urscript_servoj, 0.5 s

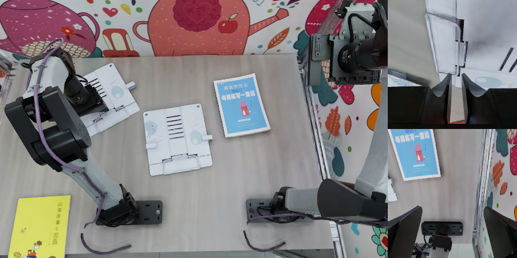R joints -12 85 110 -87 -6 -11, 276 -278 319, 48 1 -88, 1 -100 0, 87. L joints 23 115 86 -68 0 -98, 338 335 57, -10 -6 -99, 85 51 -12, 14. Camera -23 28 810, 35 0 -94, -2 -100 -1
servoj([-0.2068, 1.4902, 1.9282, -1.5162, -0.1017, -0.1908]) # right
rq_move(0) # right
servoj([0.4046, 2.0144, 1.5055, -1.1815, 0.0083, -1.7085]) # left
rq_move(215) # left

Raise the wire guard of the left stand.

servoj([0.3951, 2.0486, 1.4479, -1.0869, 0.0070, -1.7090]) # left
rq_move(214) # left
